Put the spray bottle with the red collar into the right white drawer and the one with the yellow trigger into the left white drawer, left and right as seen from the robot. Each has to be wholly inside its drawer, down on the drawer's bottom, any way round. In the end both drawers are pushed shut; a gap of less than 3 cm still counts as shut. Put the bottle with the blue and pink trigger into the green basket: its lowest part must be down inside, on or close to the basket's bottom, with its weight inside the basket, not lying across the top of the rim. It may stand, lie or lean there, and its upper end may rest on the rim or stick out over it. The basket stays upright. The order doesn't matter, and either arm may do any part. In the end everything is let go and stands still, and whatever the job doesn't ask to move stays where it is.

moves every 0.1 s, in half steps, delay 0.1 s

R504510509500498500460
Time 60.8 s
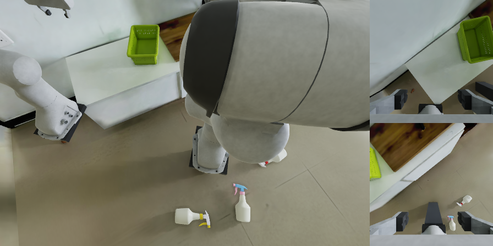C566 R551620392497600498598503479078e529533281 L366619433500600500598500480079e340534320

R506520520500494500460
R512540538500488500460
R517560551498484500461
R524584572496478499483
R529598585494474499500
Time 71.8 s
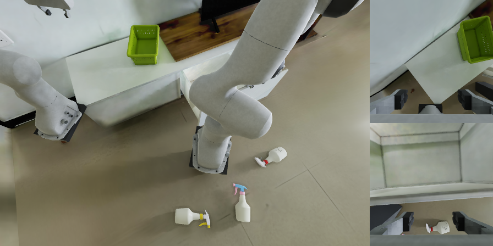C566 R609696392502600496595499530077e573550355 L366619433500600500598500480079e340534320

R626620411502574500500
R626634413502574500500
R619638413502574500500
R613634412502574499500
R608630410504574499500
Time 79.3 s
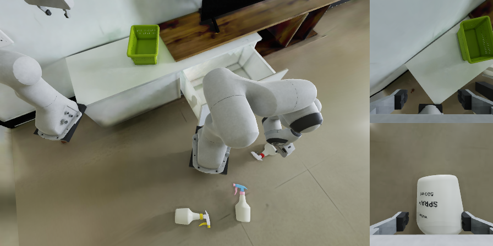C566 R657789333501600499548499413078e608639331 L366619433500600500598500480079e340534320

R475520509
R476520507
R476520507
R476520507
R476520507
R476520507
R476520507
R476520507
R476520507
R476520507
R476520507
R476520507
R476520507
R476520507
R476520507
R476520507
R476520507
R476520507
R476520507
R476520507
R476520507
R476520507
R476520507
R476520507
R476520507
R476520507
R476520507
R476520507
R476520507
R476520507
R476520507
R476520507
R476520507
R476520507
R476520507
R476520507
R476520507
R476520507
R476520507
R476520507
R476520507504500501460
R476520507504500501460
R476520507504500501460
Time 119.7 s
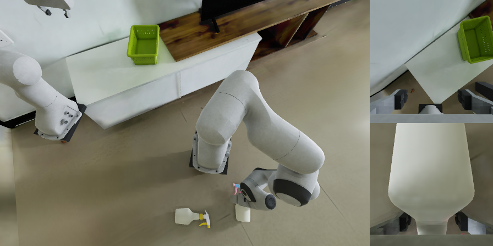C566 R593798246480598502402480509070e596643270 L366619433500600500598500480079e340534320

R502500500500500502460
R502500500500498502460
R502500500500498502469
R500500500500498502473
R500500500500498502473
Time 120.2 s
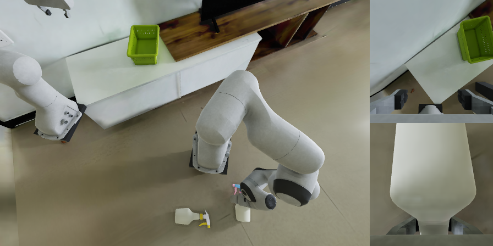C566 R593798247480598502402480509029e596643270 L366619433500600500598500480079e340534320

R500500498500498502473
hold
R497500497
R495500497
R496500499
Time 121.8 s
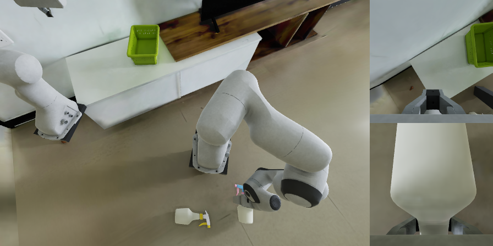C566 R596787245479598501403479508028e600632271 L352621434501600499600499496000e343534320

R579338566504472499490 L336532500499444504500
R593354602506458499490 L327536486497440503500
R595372627508448502490 L323536474497440503500
R588388642508444502490 L327538457498438501500
R579396644507442504490 L330538445498438501500
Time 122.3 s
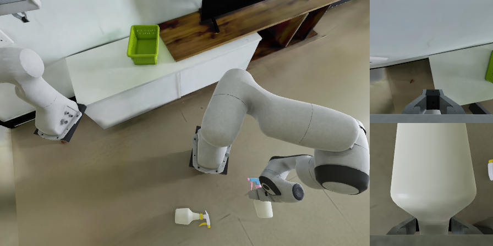C566 R615764260480598498403480486028e610610283 L320625430502600498595499533000e348533321

R569400644507442504490 L338538429498438501500
R561400642509442504490 L345536418497438503500
R551400640509442504490 L352538405495438503500
R543400640507442504490 L358542396496438501500
R532400643507442504490 L367548386494438499500
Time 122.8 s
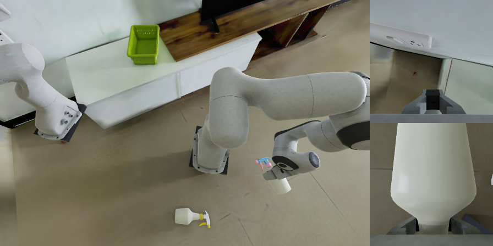C566 R630750290480598495414480453028e615594308 L291631413504600498574498567000e351532324

R523400645505440505490 L372556381495440497500
R512400647505440505490 L382566375491442494500
R506400647505442505490 L386574372490442491500
R495402649505442505490 L392586374489446487500
R488402647505442505490 L395594372487448485500
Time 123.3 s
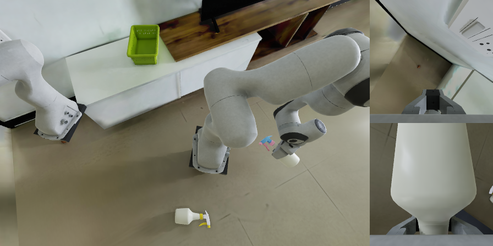C566 R635735321480597491436480426028e609580330 L272641388512599500544495590000e348530331

R476404646505444505490 L404610376486454480500
R468404644505444505490 L413624383489458477500
R458404644505444505490 L425642390488464474500
R450406642505446505490 L433656394486468472500
R440406640505446505490 L450670400484474472500
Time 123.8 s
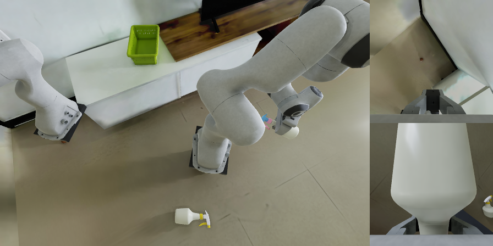C566 R630720351480597485467479408028e596567347 L261662368529596507513489598000e329531350

R432408640505448505490e405424545 L461678402482480471500
R420408637505448505490e405426537 L485686406483482467500
R413410633505448505490 L506686415488484464500
R402410627504446507490 L530682425495482460500
R398412620504446507490 L546676435502480457500
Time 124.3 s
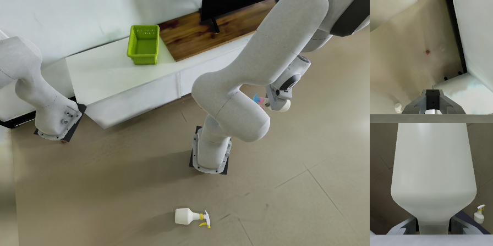C566 R616706380483596480499479402028e580556356 L262692351546589506497495600000e299548376

R391412612504448507490 L564666445506480456500
R386412607504448507490 L577660454508480457500
R378412598504450507490 L593654464511480455500
R373414595504450507490 L605648474511480455500
R367414585504448507490 L617640483513480454500
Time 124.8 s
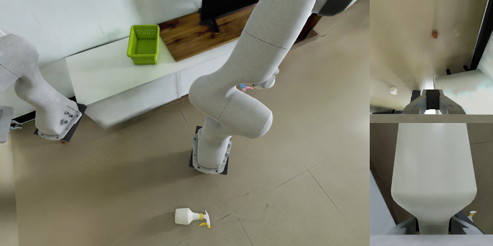C566 R594693403486596476531481407028e565548358 L280719341568572516482496598000e277575375

R362414578503448507490 L627632491514480452500
R358416569503448507490 L638618500516478450500
R355416564503448507490 L645610506516478448500
R353416556503448507490 L651596515516478448500
R352418551503446507490 L653584522517478446500
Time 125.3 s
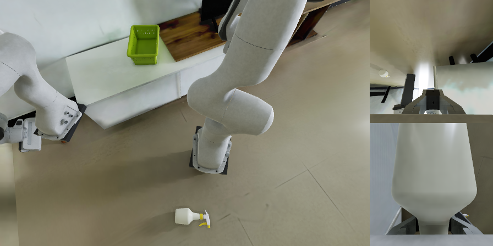C566 R565679417491595471558482421028e552541356 L309737340585544530468497595000e267602368

R352418545500446508490 L645570530515480452500
R349420540500446508490 L638560535515482456500
R348422536500446508490 L620550541512486466500
R346424533500446508490 L609540544509490471500
R343426529500446510490 L600532548507492477500
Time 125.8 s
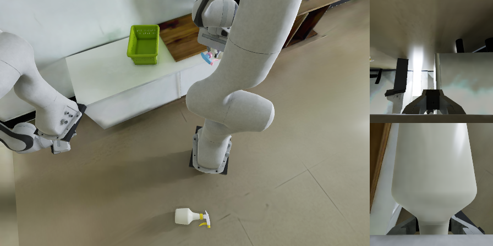C566 R534666425498595468579482442028e542538353 L336746346590518541459499591000e267623362

R341428528500446510490 L594528553507494479500e515566473
R341432528500448510490 L585524551506494483500e513556472
R339436530498448510490 L577522547505496487500
R339444538498450510490 L560520533502498492500
R335454545496452509490 L546518523
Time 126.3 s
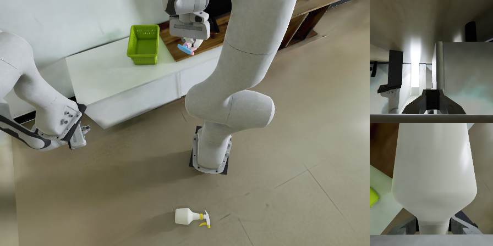C566 R503654429505594468593484467028e533538353 L353747355590506544456499590000e269632360

R334472559495456511490e455546569 L527514515e505518472
R332488569493458511490e451564587 L514512510e502510467
R332502577493462511490 L506510508
R332512583492464508490 L505506505
R345516582492470508490 L505506503
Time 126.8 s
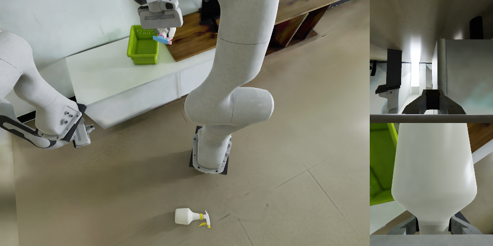C566 R471648437511594469598485491028e523546362 L355748356590505544456500590000e270635358

R356518579492476508490 L505506505
R378518572494482509490 L503504505e499502471
R395514563494486507490 L503504503e499502471
R420508551496488507490
R436502542497490505490
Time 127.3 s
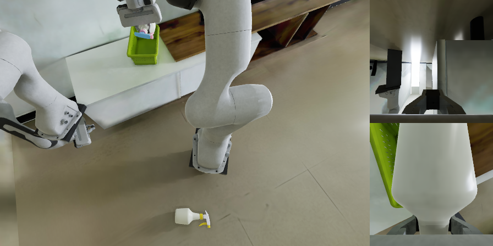C566 R449652447514593467599486503028e513560375 L356749357590506544456500590000e270635354

R460498532499494506490
R476494523499494506490
R488492516499496506490
R493490511499496506490
R494490509499496506490
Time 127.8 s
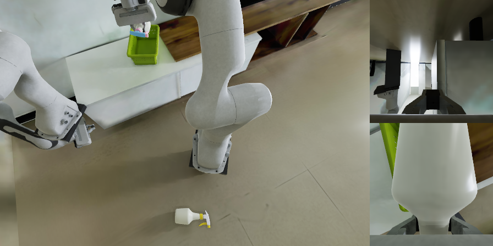C566 R445653450514593467599486504028e509567378 L356749357589506544456500590000e270635353

R492492506499496506490
R492494506499496506490
R493496503497496505490
R494500501497496505490
R494500499497496503490
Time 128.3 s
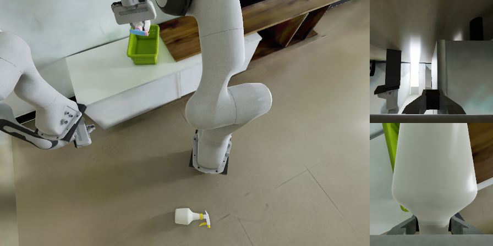C566 R445651451514594468599487505028e509567378 L356749357590506544456500590000e270635353

R497502497
R497500497
hold
hold
hold
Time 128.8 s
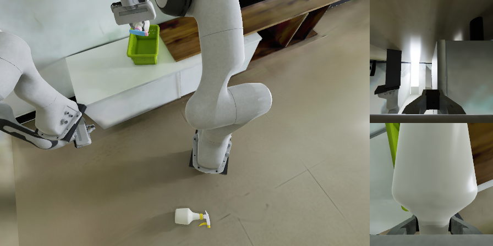C566 R444652451513594467599488506028e509568378 L356749356590506544456500590000e270635353

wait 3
R502512499
R502524499
R503544497
R501562496501500502490
R500578498
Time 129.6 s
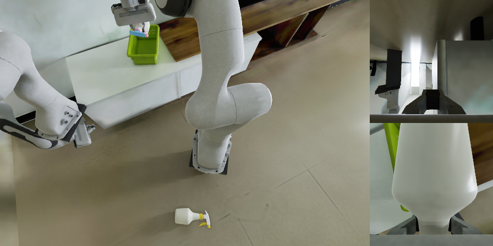C566 R444655450513593466599488506028e509570379 L356749356590506543456500590000e270635353

R502588499
R506590501
R507588504
R507578506506500499490
R507570506507498497490
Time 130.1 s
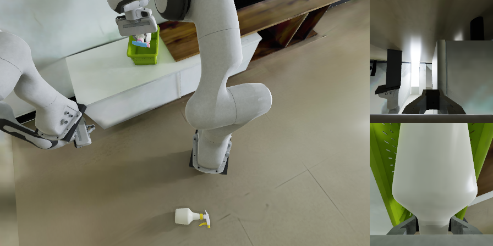C566 R443671449511593464599491505028e508575382 L356749356590506543456500590000e270635353

R507554506507498497490
R506542508509496496490
R506526510509496496490
R504514509509496496490
R504508509509496496490
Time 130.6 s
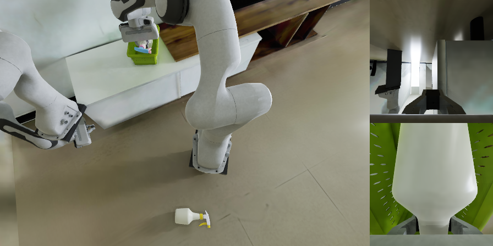C566 R444678448510592463600491504028e508579383 L356749356590506543456500590000e270635353

R504506511511496496490
R504506511511496496490
R506506510509496496490
R505504505507496496490
R506502501505498497490
R504502499
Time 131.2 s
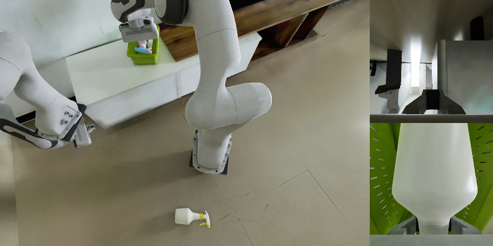C566 R444679450511594467599490506028e507579383 L356749356590506543456500590000e270635353

R504500499
R505498497
R503494497
R502494499
R502494499
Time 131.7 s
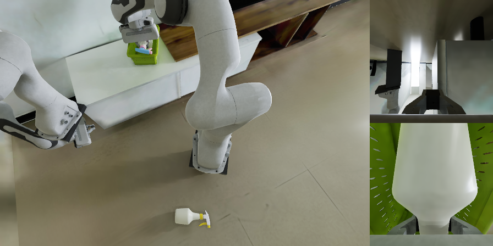C566 R444679450512594467599490506028e507579383 L356749356590506543456500590000e270635353

R502496499
hold
hold
hold
hold
